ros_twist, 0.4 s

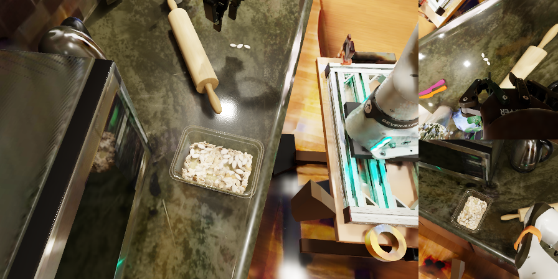R 424 -166 99, 5 0 -100, 61 79 3, 55. Camera 412 429 606, 5 -46 -89, -100 -8 -1

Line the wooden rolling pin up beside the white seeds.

twist: {linear: {x: 0.146, y: 0.040, z: -0.016}, angular: {x: 0.01, y: 0.02, z: -0.78}}
gripper: {position: 0.088}
